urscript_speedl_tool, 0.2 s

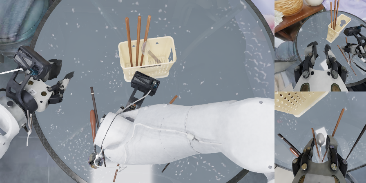R 9 904 146, 17 91 38, 91 0 -41, 39. L -174 728 215, 55 46 70, 79 0 -62, 23. Camera 943, 0 97 22, 100 0 0

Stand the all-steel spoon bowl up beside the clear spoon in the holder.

speedl(in_tool([0.020, 0.004, 0.020, 0.00, 0.21, 0.00]), a=5) # right
rq_move(170) # right
speedl(in_tool([0.000, 0.000, 0.000, 0.00, 0.00, 0.00]), a=5) # left
rq_move(204) # left
